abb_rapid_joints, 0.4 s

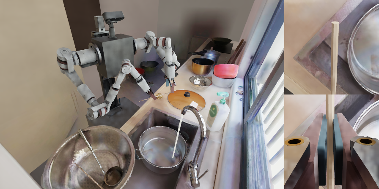R joints 149 -96 -110 -98 42 118 -9, 460 0 159, 28 48 -83, 86 -50 0, 4. L joints -154 -103 141 -87 -45 133 -133, 511 96 209, 8 12 -99, 87 -49 1, 77. Camera 979 -579 713, -61 55 -56, 67 74 0
T_ROB_R: MoveAbsJ [148.7,-95.6,-110.4,-97.7,41.7,118.4,-8.6], vmax, fine, tool0;
T_ROB_R: g_MoveTo 4.1;
T_ROB_L: MoveAbsJ [-153.5,-103.2,141.3,-86.6,-45.4,133.4,-132.8], vmax, fine, tool0;
T_ROB_L: g_MoveTo 76.8;

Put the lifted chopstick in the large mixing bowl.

T_ROB_R: MoveAbsJ [149.0,-94.7,-109.4,-97.4,41.3,120.1,-8.6], vmax, fine, tool0;
T_ROB_R: g_MoveTo 0.0;
T_ROB_L: g_MoveTo 77.9;
